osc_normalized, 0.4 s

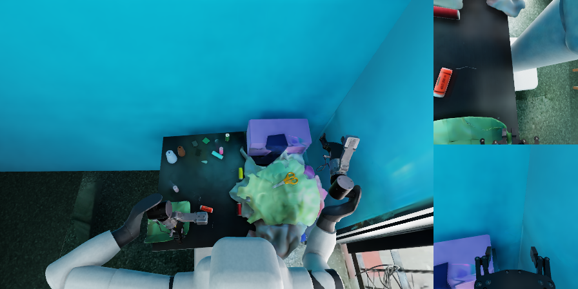R 531 -454 292, 93 -25 -26, -26 -96 0, 71. L 187 222 92, -26 -21 -94, -97 4 26, 9. Camera 75 50 1198, 45 0 -90, -4 -100 -2

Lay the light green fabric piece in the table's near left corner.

[0.000, 0.000, 0.000, 0.000, 0.000, 0.000, -1.00, -0.004, -0.022, -0.002, -0.002, 0.004, 0.003, 1.00]
